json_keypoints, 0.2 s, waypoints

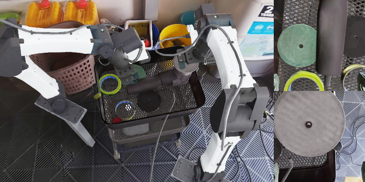R 334 -116 181, 11 5 -99, 57 -82 2, 98. L 223 96 131, 25 -23 -94, -66 -75 0, 94. Camera -160 -132 885, 38 20 -90, 46 -89 0
{"right": {"points": [321.0, -122.9, 299.8, 300.6, -67.8, 179.6, 367.8, -165.0, 181.8]}, "left": {"points": [193.3, 123.4, 243.8, 185.7, 53.4, 131.2, 261.3, 138.4, 130.7]}}

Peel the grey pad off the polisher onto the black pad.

{"right": {"points": [320.0, -122.4, 301.9, 296.5, -67.0, 182.4, 365.3, -163.2, 182.8]}, "left": {"points": [193.0, 106.4, 231.5, 182.8, 37.2, 118.7, 261.1, 119.0, 118.4]}}
